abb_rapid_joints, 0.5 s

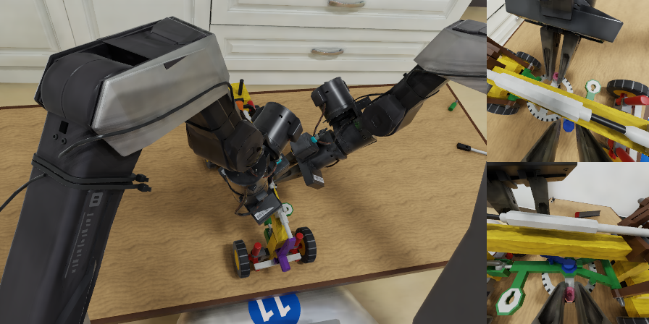R joints 29 127 -65 -13 28 -67, 336 -27 375, 2 71 -70, 99 9 13, 13. L joints -48 120 -61 -3 16 23, 282 31 395, 24 -23 -94, -89 -44 -12, 21. Camera -39 181 992, 54 -20 -81, -19 -97 12
T_ROB_R: MoveAbsJ [29.3,127.1,-65.5,-13.3,28.4,-67.0], vmax, fine, tool0;
T_ROB_R: g_MoveTo 12.6;
T_ROB_L: MoveAbsJ [-47.9,119.6,-61.1,-3.1,16.0,23.4], vmax, fine, tool0;
T_ROB_L: g_MoveTo 20.7;

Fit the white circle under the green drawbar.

T_ROB_R: MoveAbsJ [29.3,127.1,-65.5,-13.3,28.3,-67.0], vmax, fine, tool0;
T_ROB_R: g_MoveTo 0.0;
T_ROB_L: MoveAbsJ [-48.7,116.8,-60.7,-0.5,16.4,22.7], vmax, fine, tool0;
T_ROB_L: g_MoveTo 14.0;
